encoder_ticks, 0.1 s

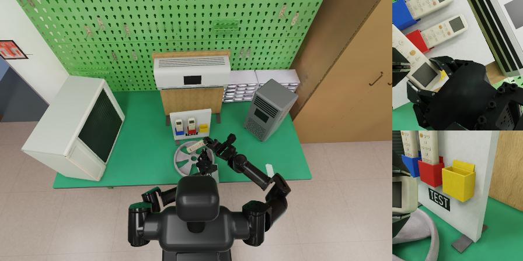R joints -36 -43 59 -98 -138 -1 -25, 559 -67 169, 63 59 -50, -31 -40 -86, 46. L joints -24 11 -73 -83 13 14 68, 498 -48 156, 100 2 8, 6 -90 -44, 0. Camera -94 -1 1394, 52 0 -86, 0 -100 0
1640,1555,2716,933,474,2041,1766,46,1776,2170,1220,1102,2194,2212,2827,0

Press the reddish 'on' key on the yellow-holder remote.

1641,1554,2715,932,474,2041,1768,4,1773,2167,1220,1116,2193,2197,2827,0
